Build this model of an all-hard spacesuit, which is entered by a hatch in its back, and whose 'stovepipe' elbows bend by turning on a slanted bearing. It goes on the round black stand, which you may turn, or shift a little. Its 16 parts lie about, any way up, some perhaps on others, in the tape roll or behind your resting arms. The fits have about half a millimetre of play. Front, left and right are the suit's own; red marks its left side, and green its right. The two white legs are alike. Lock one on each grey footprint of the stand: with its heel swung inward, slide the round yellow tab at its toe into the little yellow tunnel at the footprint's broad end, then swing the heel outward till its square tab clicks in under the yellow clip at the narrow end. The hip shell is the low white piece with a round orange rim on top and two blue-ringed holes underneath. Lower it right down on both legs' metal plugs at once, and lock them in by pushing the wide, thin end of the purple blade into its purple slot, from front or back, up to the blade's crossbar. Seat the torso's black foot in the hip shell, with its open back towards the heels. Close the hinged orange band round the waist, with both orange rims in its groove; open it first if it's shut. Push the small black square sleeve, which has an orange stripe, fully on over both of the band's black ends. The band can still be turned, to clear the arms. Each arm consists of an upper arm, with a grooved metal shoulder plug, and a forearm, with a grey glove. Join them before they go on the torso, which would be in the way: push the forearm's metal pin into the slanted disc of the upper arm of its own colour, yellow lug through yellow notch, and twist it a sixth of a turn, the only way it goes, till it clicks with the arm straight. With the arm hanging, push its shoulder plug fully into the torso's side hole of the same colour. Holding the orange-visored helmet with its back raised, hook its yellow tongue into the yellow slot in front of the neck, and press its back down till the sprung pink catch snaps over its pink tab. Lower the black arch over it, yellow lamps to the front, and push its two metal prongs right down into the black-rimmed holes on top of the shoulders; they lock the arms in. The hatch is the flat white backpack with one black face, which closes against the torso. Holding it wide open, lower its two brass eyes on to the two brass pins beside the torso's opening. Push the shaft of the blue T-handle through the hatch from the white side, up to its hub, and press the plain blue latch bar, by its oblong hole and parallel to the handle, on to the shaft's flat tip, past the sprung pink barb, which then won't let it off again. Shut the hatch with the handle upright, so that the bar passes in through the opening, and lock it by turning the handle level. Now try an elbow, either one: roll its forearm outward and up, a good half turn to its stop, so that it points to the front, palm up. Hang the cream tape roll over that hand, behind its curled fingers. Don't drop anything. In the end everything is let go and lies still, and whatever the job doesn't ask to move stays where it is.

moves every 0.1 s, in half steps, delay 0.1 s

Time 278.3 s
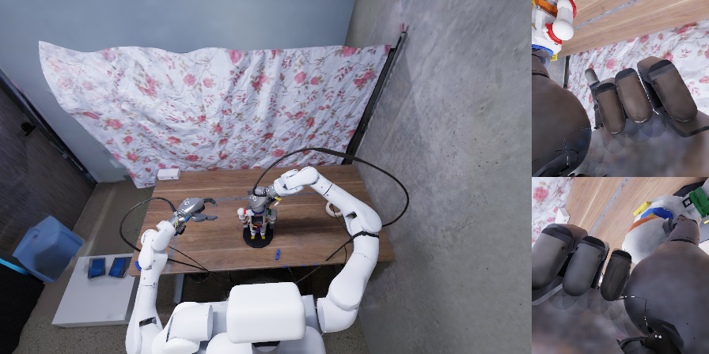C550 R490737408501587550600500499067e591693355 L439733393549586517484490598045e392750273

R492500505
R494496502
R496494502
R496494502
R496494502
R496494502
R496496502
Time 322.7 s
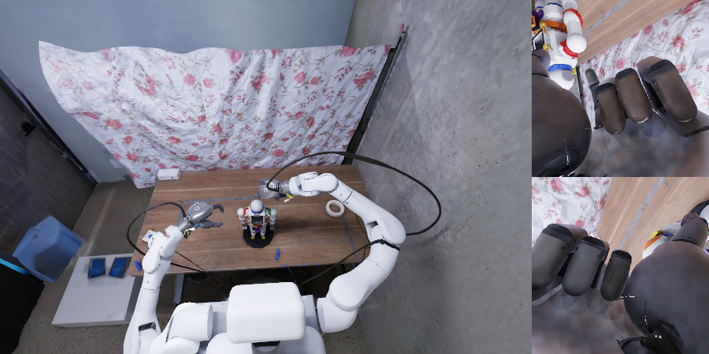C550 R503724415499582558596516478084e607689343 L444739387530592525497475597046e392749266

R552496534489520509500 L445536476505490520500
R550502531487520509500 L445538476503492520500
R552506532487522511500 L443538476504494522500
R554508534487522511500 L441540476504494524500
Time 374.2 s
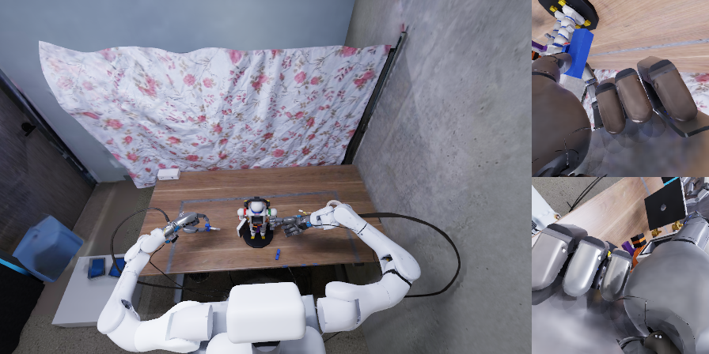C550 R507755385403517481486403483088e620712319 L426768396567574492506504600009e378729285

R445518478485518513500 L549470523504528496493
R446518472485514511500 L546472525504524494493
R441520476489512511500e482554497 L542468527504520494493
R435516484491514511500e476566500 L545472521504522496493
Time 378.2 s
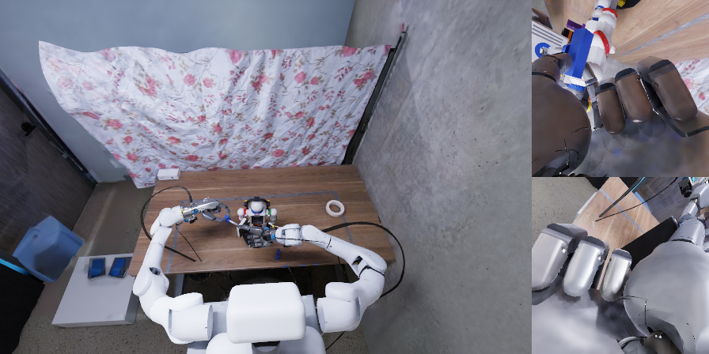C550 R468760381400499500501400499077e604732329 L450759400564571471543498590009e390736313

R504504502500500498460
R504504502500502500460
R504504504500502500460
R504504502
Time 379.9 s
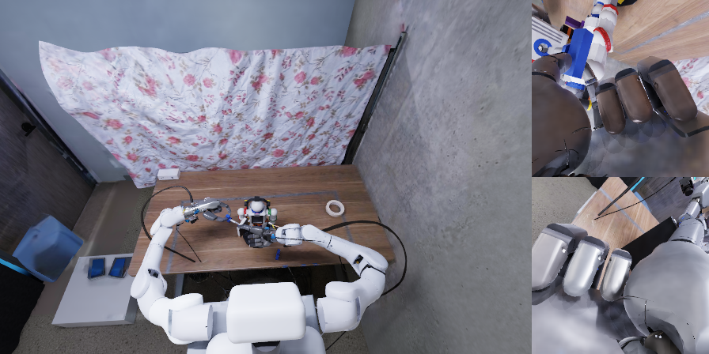C550 R468760381400499500501400499077e605731330 L452758400564572473540498592009e389736310

L496504494
L496502498
L496502500
hold
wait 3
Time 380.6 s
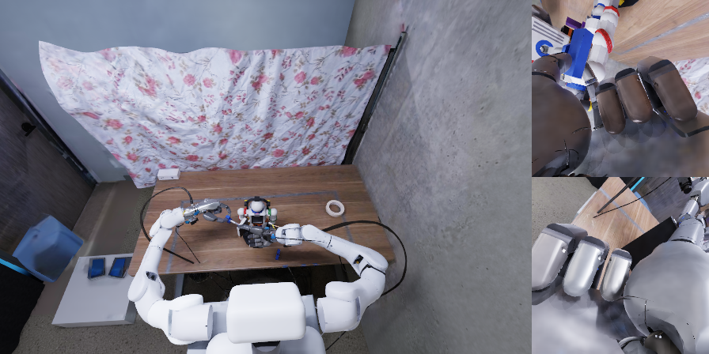C550 R468760381400499500501400499077e605731330 L452758399564572473539499592009e387736308

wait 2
L504500496
L508500495
L511500493
L511500493
L508500495
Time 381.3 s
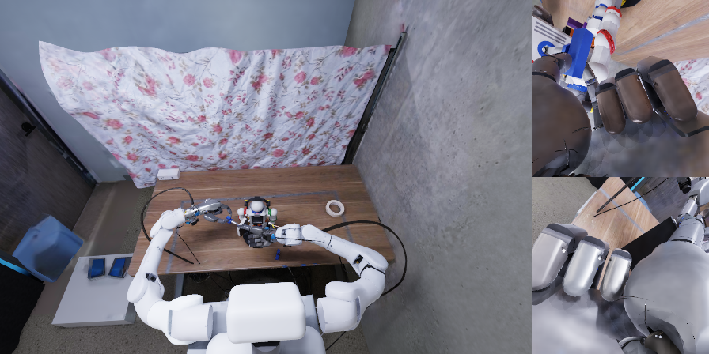C550 R468760381400499500501400499077e605731330 L453758398564572473539499592009e387736307

L506500496
L506500496
L508498497
L510498495
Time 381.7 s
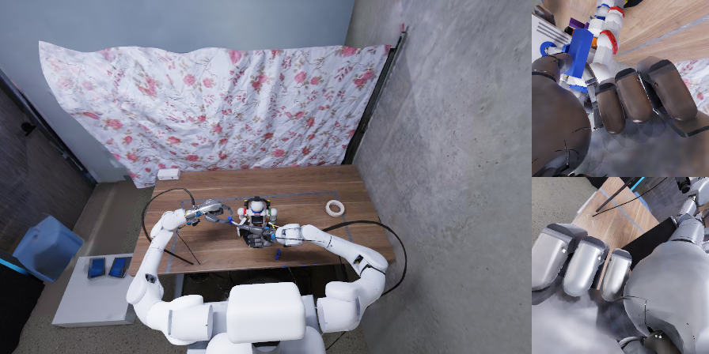C550 R468760381400499500501400499077e605731330 L455758397564572473539499592009e387736305

L513498493
L511500493
L511500493
L513500493
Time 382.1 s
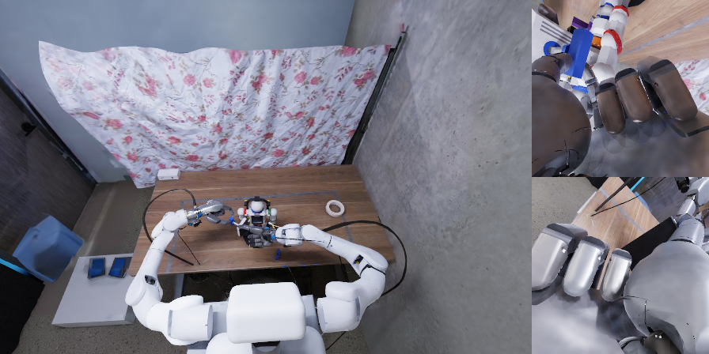C550 R468760381400499500501400499077e605731330 L457758396564572473539499592009e386737304

L510500495
L510500495
L512498495
L510498495
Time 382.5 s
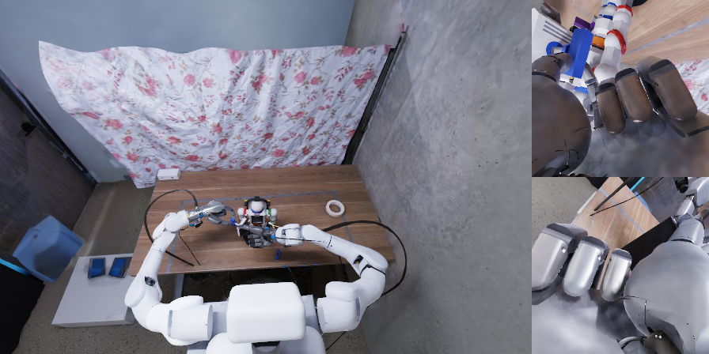C550 R468760381400499500501400499077e605731330 L459758395564572473539499592009e386737303

L511500493
L513500493
L510500495
L510500495
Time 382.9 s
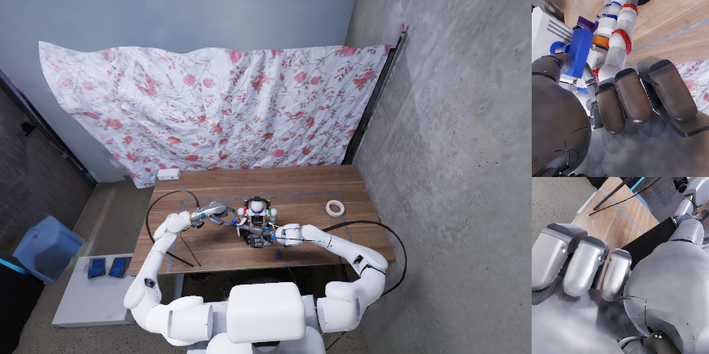C550 R468760381400499500501400499077e605731330 L461758394564572473539499592009e386737302

L513498493
L511498493
L510500495
L513498493
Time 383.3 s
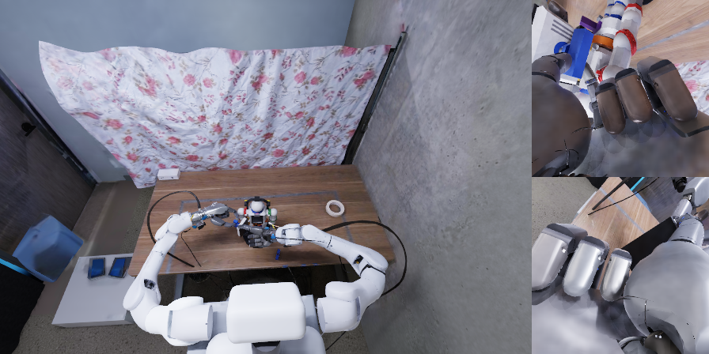C550 R468760381400499500501400499077e605731330 L463758393564572474539499592009e385737301

L510498495
L510500495
L513498493
L511498493
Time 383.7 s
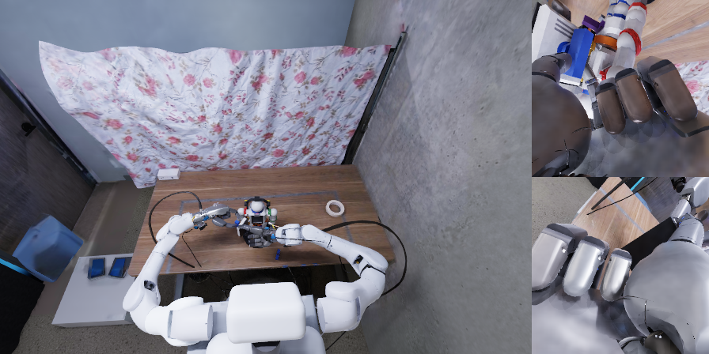C550 R468760381400499500501400499077e605731330 L465758392564572473539499592009e385737300

L506498496
L504498498
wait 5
L500500500
hold
hold
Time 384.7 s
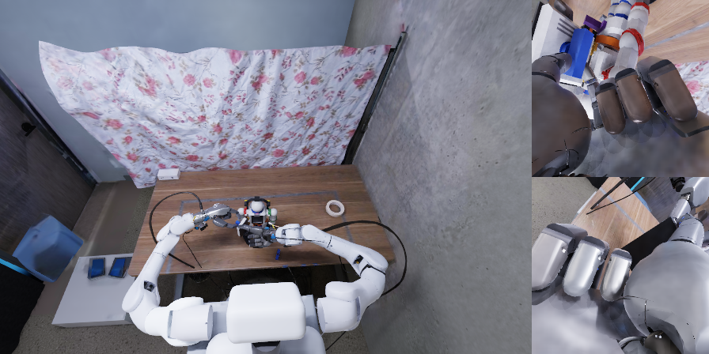C550 R469761381400499500501400499077e605731330 L465758392564572474539499592009e385737299

hold
hold
R500500500500500500514
hold
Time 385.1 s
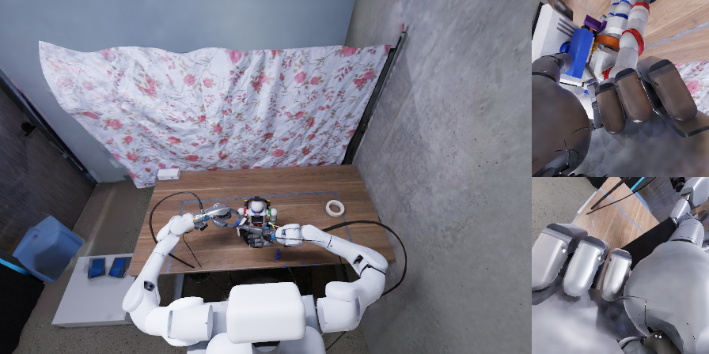C550 R469761381400499500501400499077e605731330 L465758392564572474539499592009e385737299

R498498496500500500517
R493494489500500502509
R491492487
R493494489e502490506
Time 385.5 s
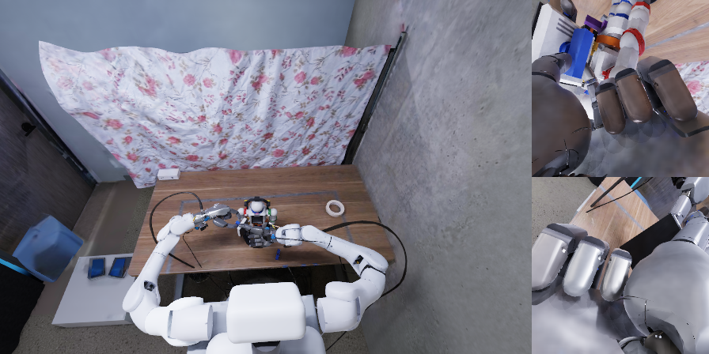C550 R469761381400500501500400499091e605731330 L465758391564572473539499592009e385738299

R495494492e502488506
R494492494
R492492493
R492492493
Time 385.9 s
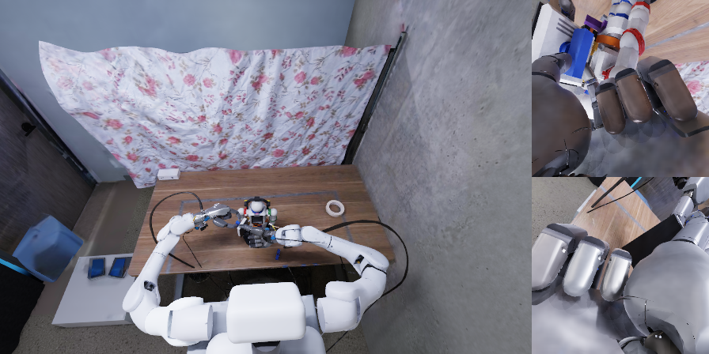C550 R469761381400500501500400499091e605730330 L465758391564572473539499592009e385738299

R494492496
R496494498
hold
hold
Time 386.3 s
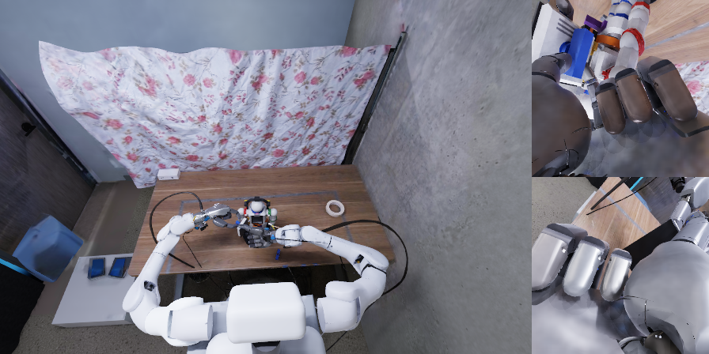C550 R468760380400499501501400499091e606729329 L465758391564572473539499592009e385738299

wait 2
R529504492502496500500
R557508484506494498500
R553514494504498496500
R549514491512488495500
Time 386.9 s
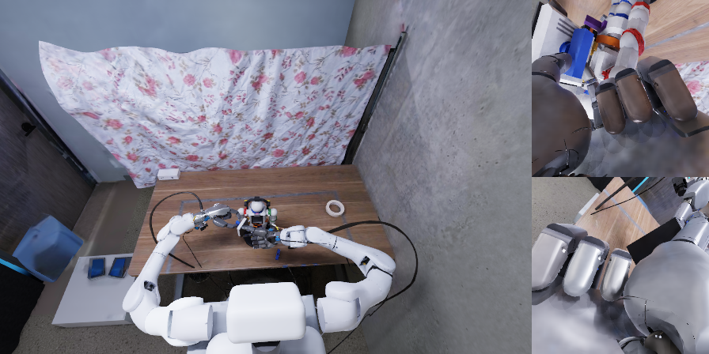C550 R475761378400499498501400496091e611725326 L465758391564572473539499592009e385738299

R559514486522478496500
R561518492524476494500
R549520493524474494500
R536516498524474496500
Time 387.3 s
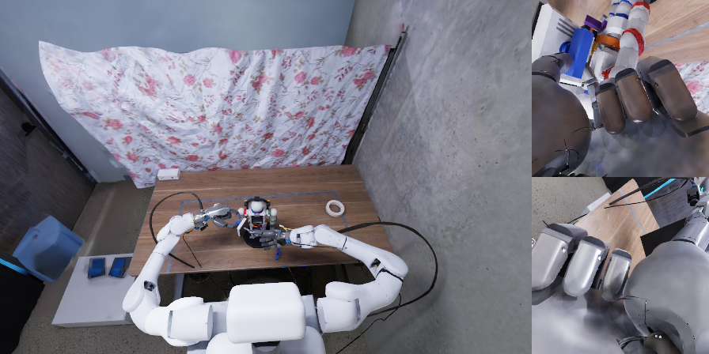C550 R484763375402504479501403478091e616720321 L465758391564572473539499592009e385738299

R532516500524476496500
R526514500524476496500
R524514500522476496500
R524512500524476496500
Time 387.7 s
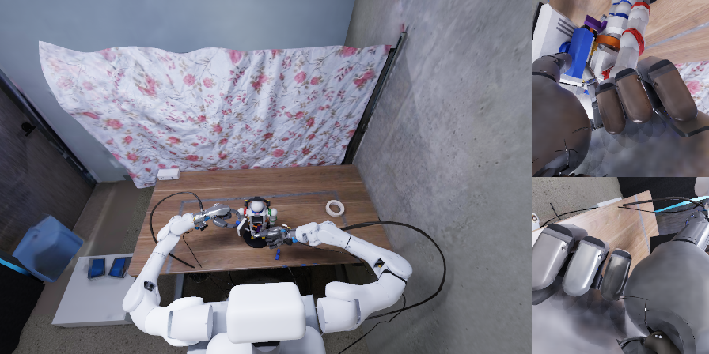C550 R489766374409512461505408460091e618718320 L465758391564572473539499592009e385738299

R524512502524476496500
R524512502524476496500e500508494
R524514502524474498500e498510494
R520512501524474500496
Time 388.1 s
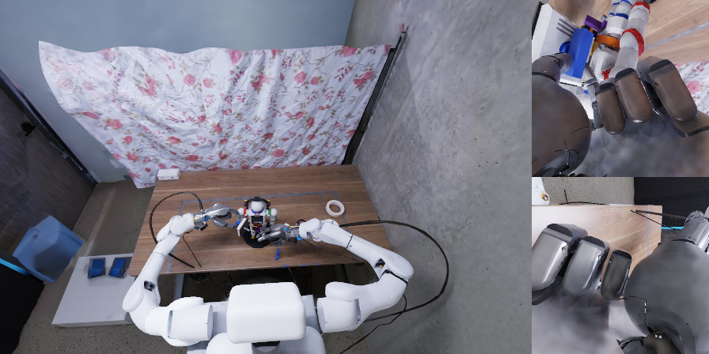C550 R494768374418524448511418444091e618717319 L465758391564572473539499592009e385738299

R520514501524476498500
R520516499524476498490
R522516501524476498491
R524518502524476496489
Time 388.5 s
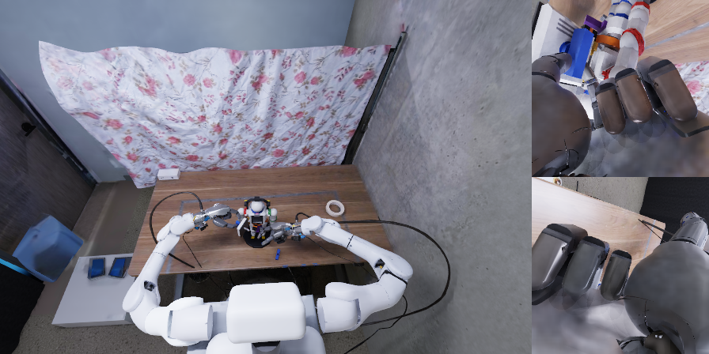C550 R498771373430536439522429433081e618718319 L465758391564572473539499592009e385738299

R524518502524474498492
R520516501524474498489e494516500
R520518503526476498492
R516516501526476500490
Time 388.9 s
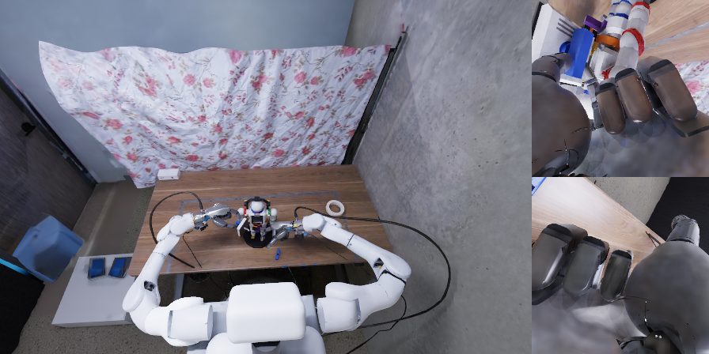C550 R502775373445552435536444425062e617720320 L465758391564572473539499592009e385738299

R518520499524474498492
R516522499524474498489
R514520501526476498492
R514520501526476498489
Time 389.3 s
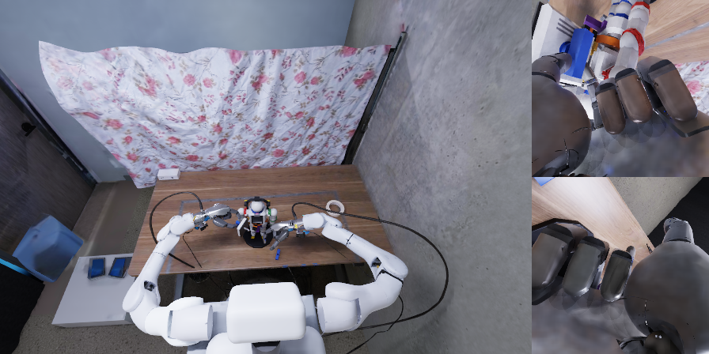C550 R505779372457564436548456424047e616722321 L465758391564572473539499592009e385738299

R514520501526474498492
R514520503526474498492
R514520503524474498495
R514522503526474498500
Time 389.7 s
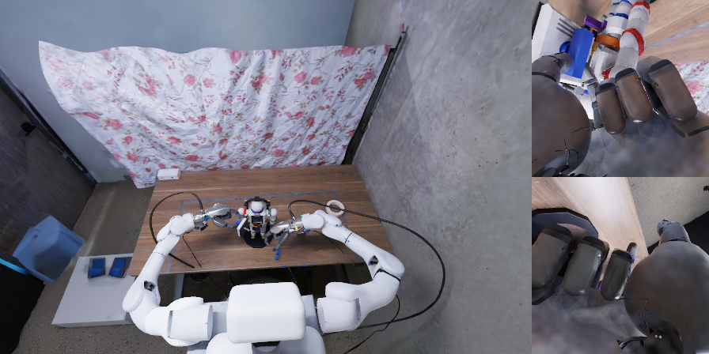C550 R508783372471577443562470428034e614724323 L465758391564572473539499592009e385738299

R512522505526476498500
R510522507526476498500
R510522507526474498500
R511520509526474498500
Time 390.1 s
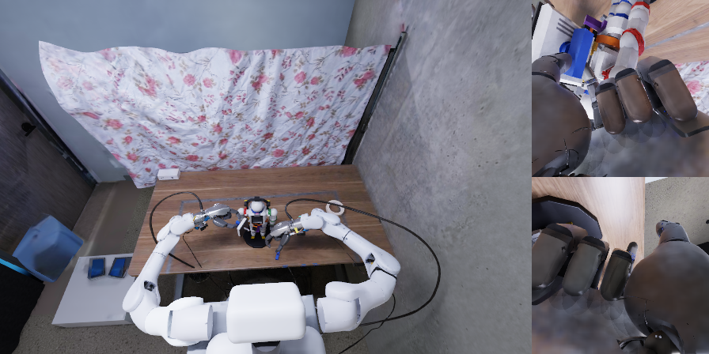C550 R511788372483588455575482437034e612725325 L465758391564572473539499592009e385738299

R511520511526476498500
R509522511526476498500
R509522511526474498500
R509522513526474500500
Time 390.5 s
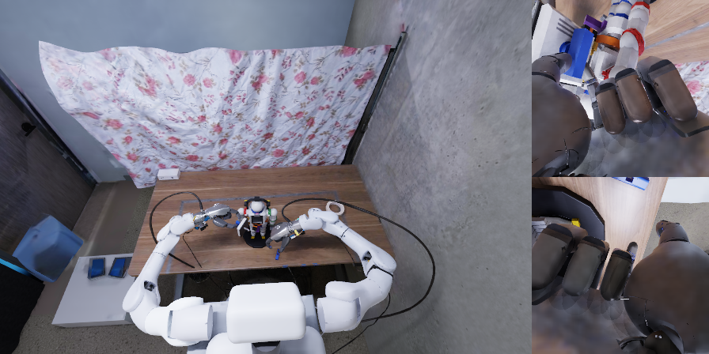C550 R513793374493595471586491450033e609726328 L465758391564572473539499592009e385738299

R509524515526476498500
R511530513526476498500
R509530513526476498500
R504520506514486499500e490516499
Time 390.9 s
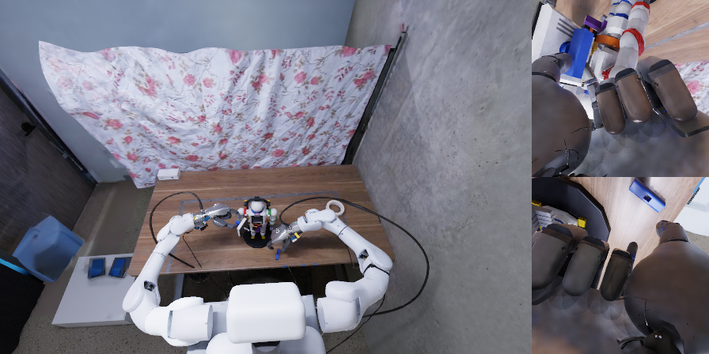C550 R516800377499600490594497465033e607728329 L465758391564572473539499592009e385738299

R500516502506494500500e490516497
R502524504506494500500
R504524500504494500500
R502520500504496500500
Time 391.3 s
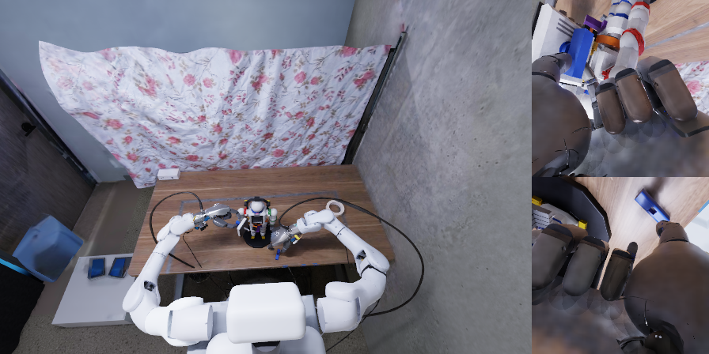C550 R516804377500600495596499470033e605731329 L465758391564572473539499592009e385738299

R502516502
R502516500502498500500
R504516500504496500500
R502516500e502494502
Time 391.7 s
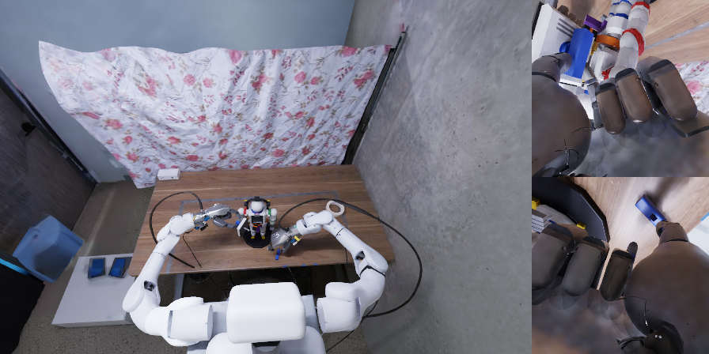C550 R517807378500600499596499473033e604732329 L465758391564572473539499592009e385738299

R502512500502498500500e504490504
R506508502
R504502500
hold
